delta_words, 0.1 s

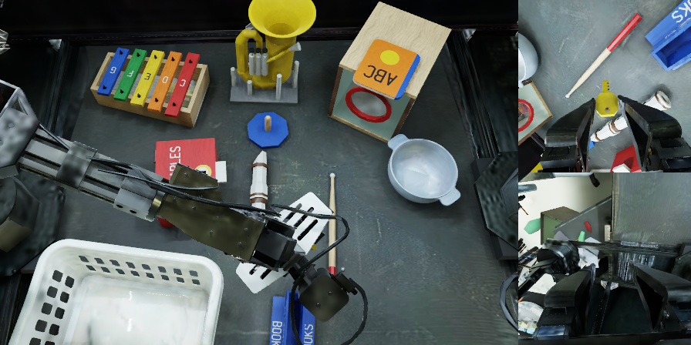R 342 495 44, 0 97 -25, -4 25 97, 41. L 63 666 217, 38 90 23, -68 44 -59, 27. Camera 770, 0 89 45, 100 1 0

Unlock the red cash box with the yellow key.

R right 0 tipaway 0 open 1 L left 30 up 6 away 21 tipaway 3 cw 4 tipleft 6 close 27
